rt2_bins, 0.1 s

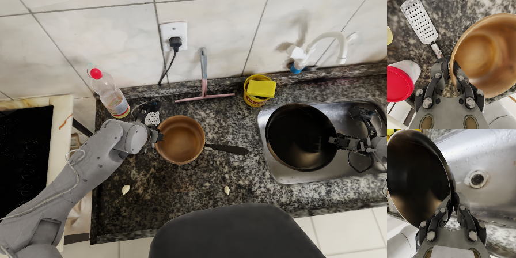R 397 -513 99, 51 29 -81, -9 -92 -39, 6. L 495 116 102, 33 -27 -90, -40 -91 12, 5. Camera 185 21 908, 36 -4 -93, -12 -99 0

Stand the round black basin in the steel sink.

0 126 119 113 127 128 129 255 133 125 128 129 128 143 255
